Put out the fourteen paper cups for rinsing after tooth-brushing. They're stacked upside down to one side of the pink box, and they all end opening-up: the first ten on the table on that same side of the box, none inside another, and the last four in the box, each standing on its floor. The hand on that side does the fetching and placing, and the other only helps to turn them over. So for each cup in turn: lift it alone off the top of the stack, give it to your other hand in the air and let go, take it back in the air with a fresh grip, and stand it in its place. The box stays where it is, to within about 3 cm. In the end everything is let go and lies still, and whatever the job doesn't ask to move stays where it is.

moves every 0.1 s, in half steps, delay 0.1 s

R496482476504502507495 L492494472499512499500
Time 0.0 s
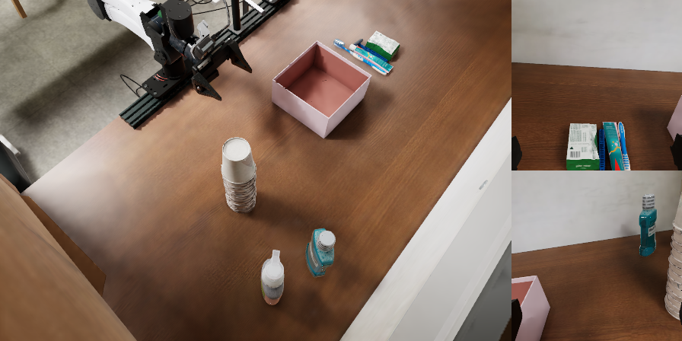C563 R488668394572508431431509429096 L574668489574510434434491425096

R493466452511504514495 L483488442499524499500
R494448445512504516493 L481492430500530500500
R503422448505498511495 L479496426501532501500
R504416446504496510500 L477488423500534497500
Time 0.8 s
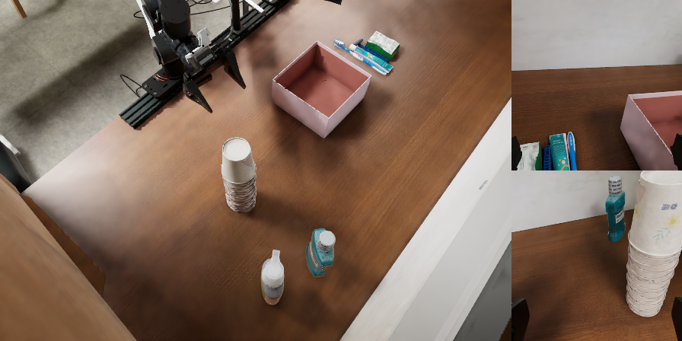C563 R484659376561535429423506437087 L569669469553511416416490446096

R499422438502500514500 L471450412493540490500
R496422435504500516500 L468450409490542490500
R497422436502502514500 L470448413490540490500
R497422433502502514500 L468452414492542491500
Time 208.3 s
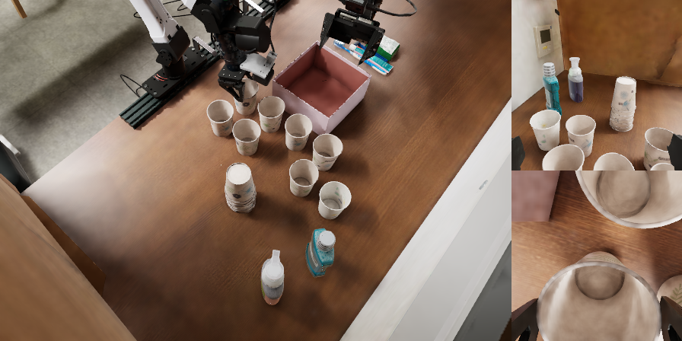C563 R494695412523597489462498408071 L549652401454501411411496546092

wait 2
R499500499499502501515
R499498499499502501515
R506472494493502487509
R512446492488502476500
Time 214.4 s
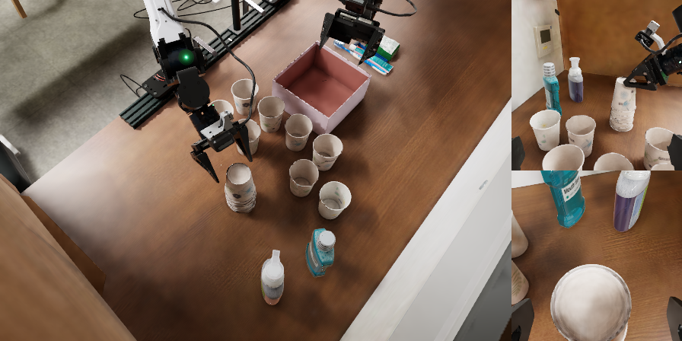C563 R489677342548556433419498441081 L549652401454501411411496546092

R513516493
R513514493
R512514492
R510512496
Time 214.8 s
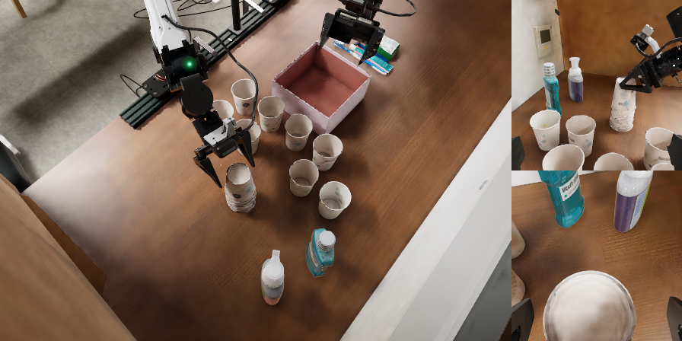C563 R490679341548556433419498441081 L549652401454501411411496546092

R508508500
R507504502
R506502503
R506504503
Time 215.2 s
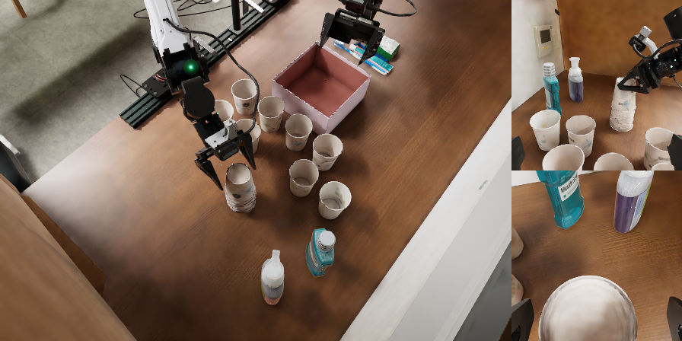C563 R490679340548556433419498441081 L549652401454501411411496546092

R506506503
R504506504
R501504501
hold
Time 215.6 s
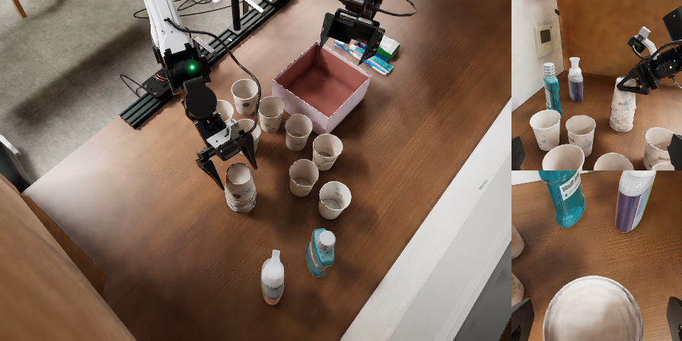C563 R491680340548557433420497441081 L549652401454501411411496546092

hold
hold
R501502501500500500495
R501502501500500500495
R500502503500500500490
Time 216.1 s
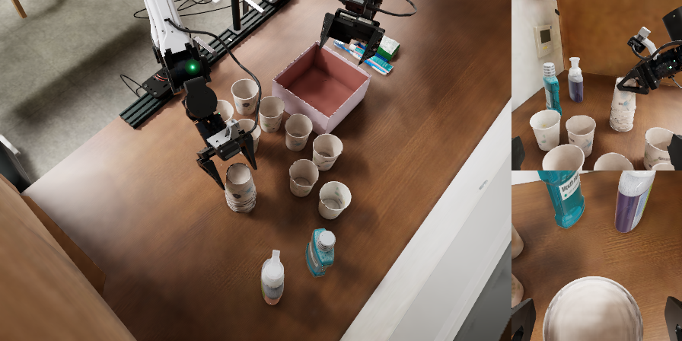C563 R491680340548556432419497441076 L549652401454501411411496546092

R499502501501500501490
R499502501501500501490
R499502501501500501490
R499502501500500500490
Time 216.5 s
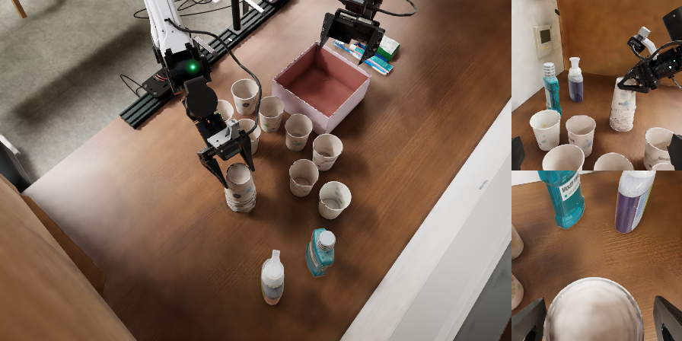C563 R491680340547556432419497441061 L549652401454501411411496546092

R499502501500500500490
R500502503503500500490
R500502503503500500490
R499502501500500500495
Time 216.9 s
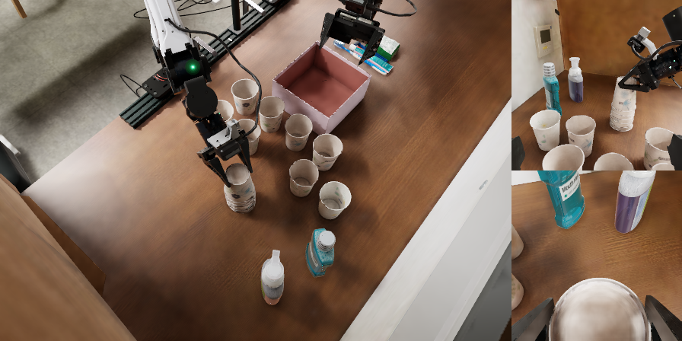C563 R491680340547556432419497441054 L549652401454501411411496546092

R499502501500500500495
R501490499499500499495
R503480494497500497505
R504458493
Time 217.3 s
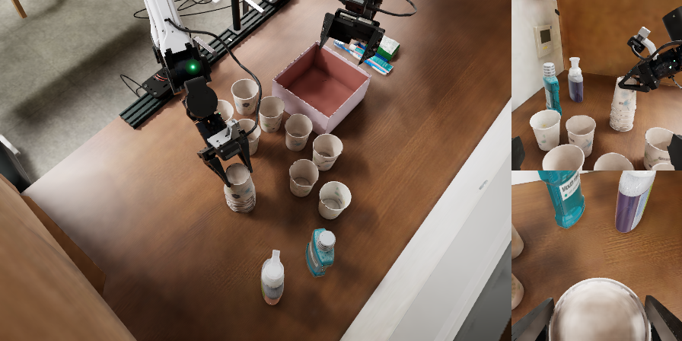C563 R491680340547557433419497441054 L549652401454501411411496546092

R504438490
R504410490493500496500
R504386490489500494500
R504370490486500494500
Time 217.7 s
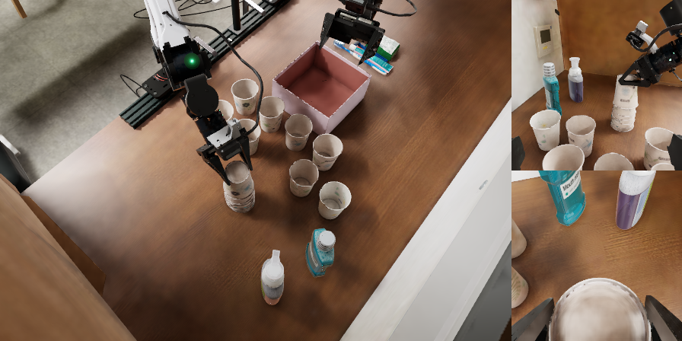C563 R491674340546561435419499441054 L549652401454501411411496546092

R504368490486500494500
R507372502490500496500
R512374513492498497500
R533396532490484496500
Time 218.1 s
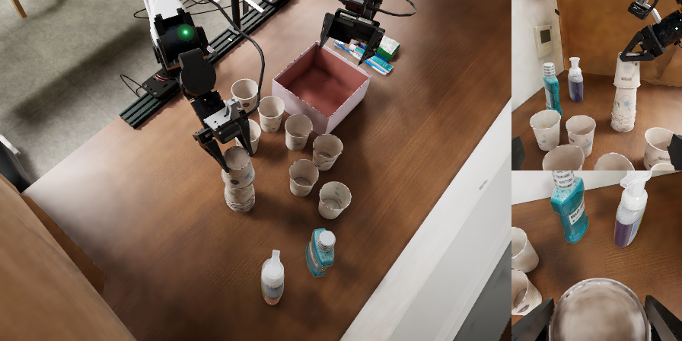C563 R492660340547561436420499441054 L549652401454501411411496546092

R548418545489470494500
R543448542490470496500
R551460548492464497500
R558460558490460496500
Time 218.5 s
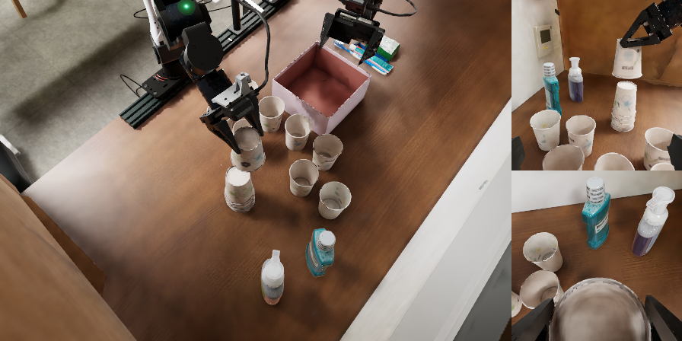C563 R498652346554561442427499432054 L549652401454501411411496546092

R559456560490460496500
R562454562489458494500
R565454565490458493500
R559456562490460493500
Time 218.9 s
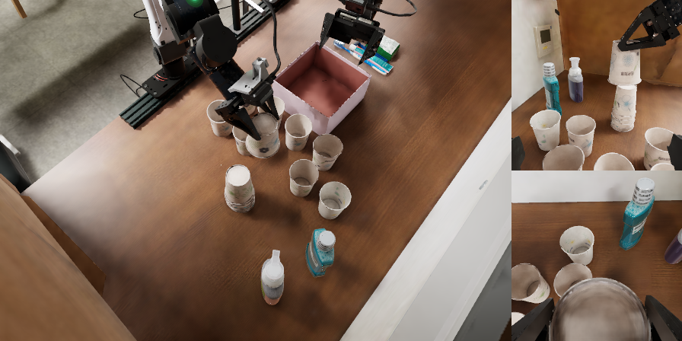C563 R508650355564561453442500419054 L549652401454501411411496546092

R561454564490458493500
R561454567490456493500
R559456562490460493500
R561462564493458493500
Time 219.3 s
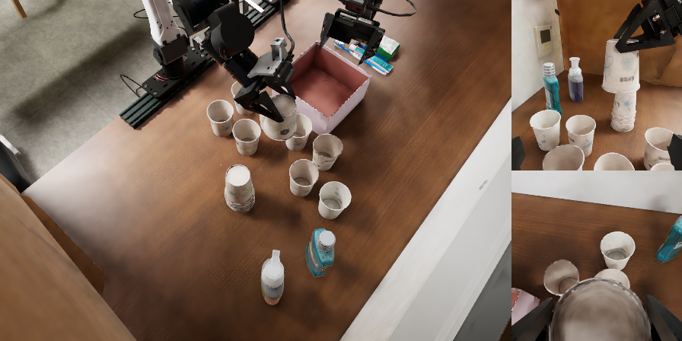C563 R517647364573559466458499409054 L549652401454501411411496546092

R562468565494458494500
R559474560494460494500
R561478561496458496500
R562478565496456496500
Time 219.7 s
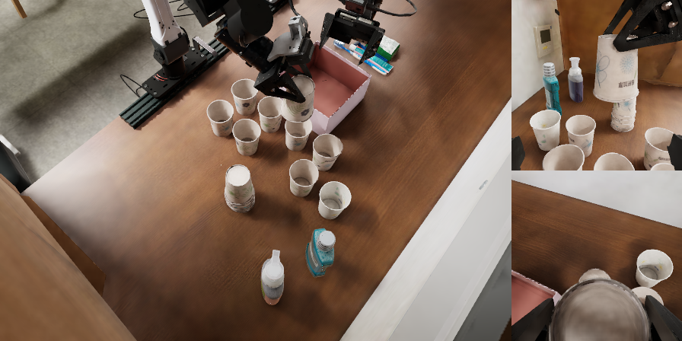C563 R525645372578559478474499404054 L549652401454501411411496546092

R559478560496460496500
R558478564496460493500
R556478568496460493500
R551480565497462494500
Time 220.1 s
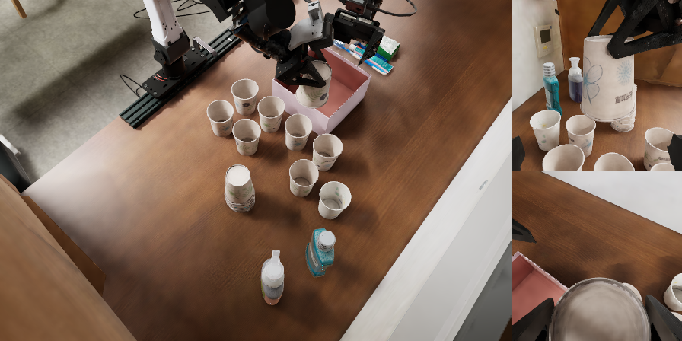C563 R536643382581559495495499400054 L549652401454501411411496546092

R546482566497474494500
R544484563497484494500
R538484560497492494500
R523488533
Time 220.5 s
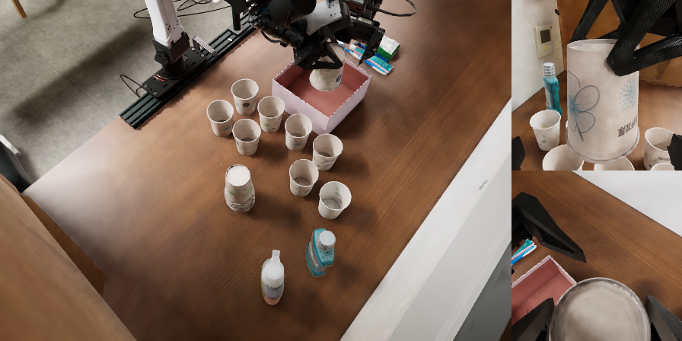C563 R543642392581558505507498400054 L549652401454501411411496546092

R515492524
R512492522
R512494527
R508496523
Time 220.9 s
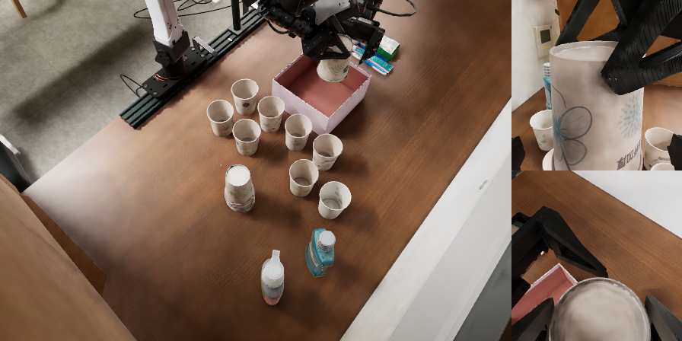C563 R547642398582557505507498400054 L549652401454501411411496546092

R504496518
R502496517
R501498518
R502496520
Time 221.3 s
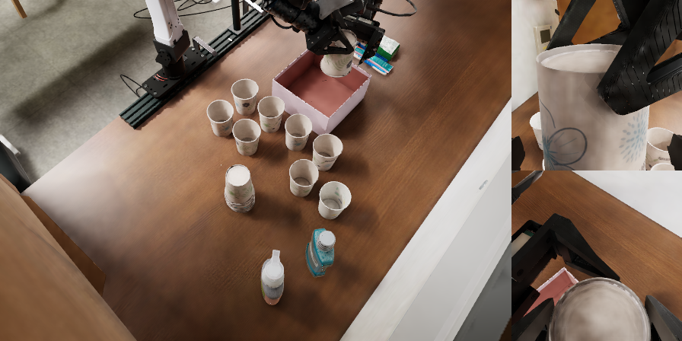C563 R548641401582557504507498400054 L549652401454501411411496546092

R501496518
R498496513
R496496507
R493496504
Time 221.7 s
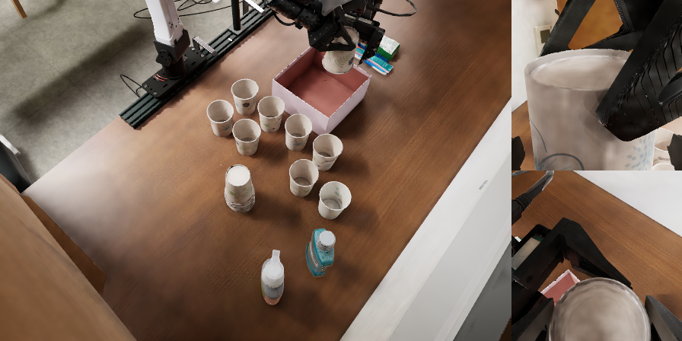C563 R549642402582558504506498400054 L549652401454501411411496546092

R493496504
R494494506
R496492504
R497492503
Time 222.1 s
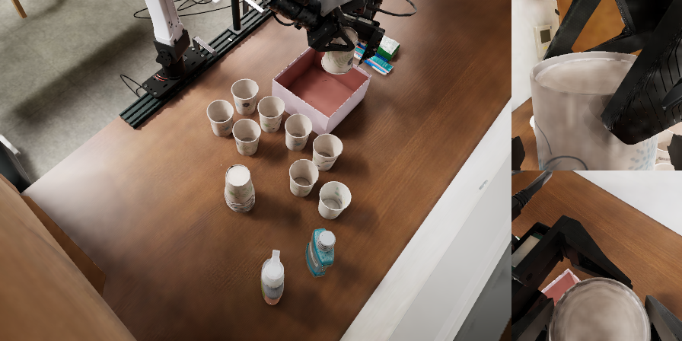C563 R549641403582557504506498400054 L549652401454501411411496546092

R499496501
hold
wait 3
L500500500500500500495
L500500500500500500495
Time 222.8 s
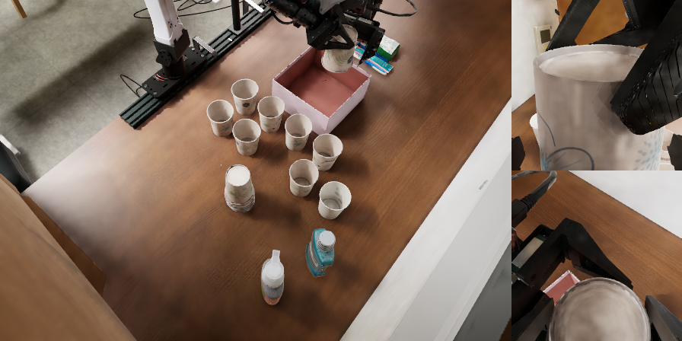C563 R549641403582557504506498400054 L549652401454501411411496546090

L500500500500500500490
L500500500500500500490
L500500500500500500490
L500500500500500500490
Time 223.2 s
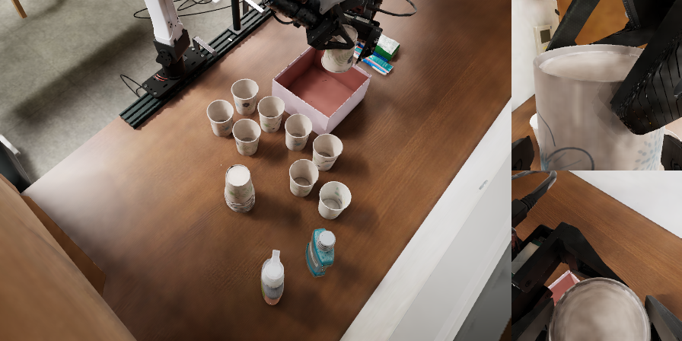C563 R549641403582557504506498400054 L549652401454501411411496546077

L500500500500500500490
L500500500500500500490
L501500499500498500490
L503500500500498500490
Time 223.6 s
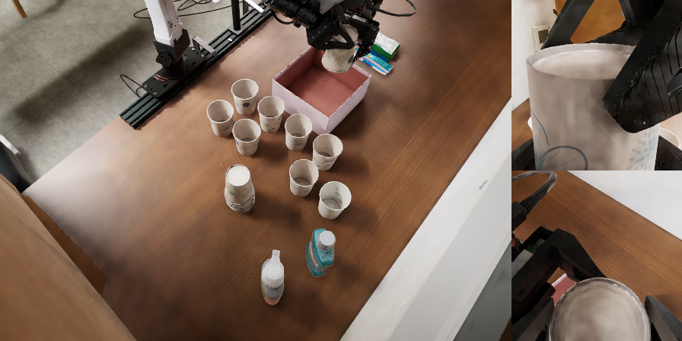C563 R549641403583556503506497400054 L548652401454501411412496546067

L503500500500498500495
R499502501501500501539 L503500500500498500495
R499502501501500501539 L503500500500498500495
R475484499500500500520 L500500500500500500505
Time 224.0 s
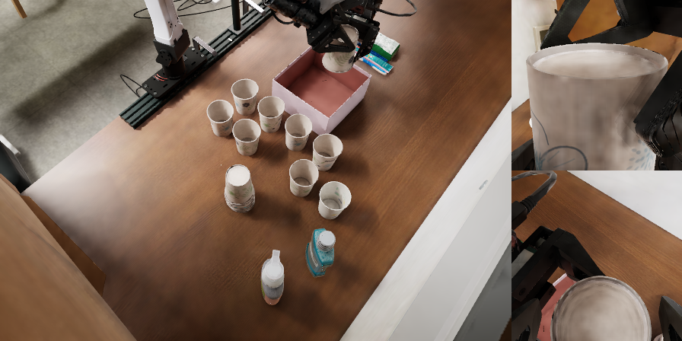C563 R549641403582556503506497400081 L549652401454501411411496546066

R451466497
R442452497
R442452497495504489500
R445466500493510481500
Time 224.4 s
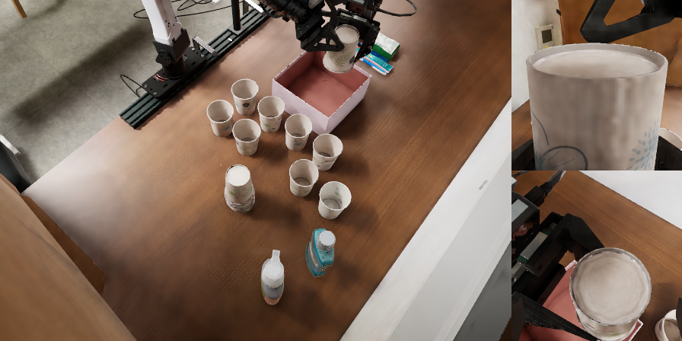C563 R542637404582558504505499400092 L549652401455501411411496545066

R457496505492520474500 L499500501522500540500
R470516503494530470500 L499500501542500582500
R479538504496538473500 L500500500561500616500
R483550505501542475500 L499500501569500633500
